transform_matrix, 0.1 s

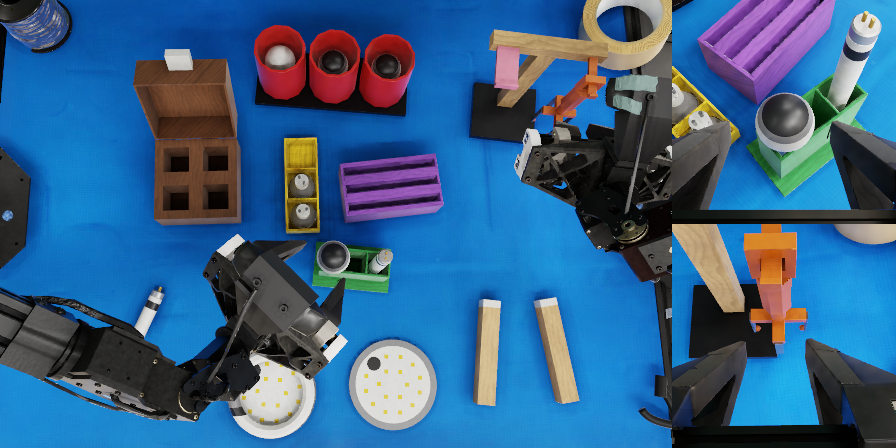R 71 -273 133, 74 -9 -67, -12 -99 -1, 31. L -78 14 119, 58 -58 -57, -70 -71 0, 52. Camera -145 21 757, 17 -4 -98, -1 -100 4
right matrix: 0.664 -0.121 0.738 0.071 -0.086 -0.993 -0.086 -0.273 0.743 -0.007 -0.669 0.133; gripper: 0.031
left matrix: 0.408 -0.701 0.584 -0.078 -0.398 -0.713 -0.577 0.014 0.821 0.003 -0.570 0.119; gripper: 0.052

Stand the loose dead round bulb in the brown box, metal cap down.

right matrix: 0.664 -0.121 0.738 0.071 -0.086 -0.993 -0.085 -0.273 0.743 -0.007 -0.669 0.134; gripper: 0.032
left matrix: 0.403 -0.700 0.590 -0.070 -0.411 -0.714 -0.567 0.008 0.818 -0.014 -0.575 0.100; gripper: 0.053
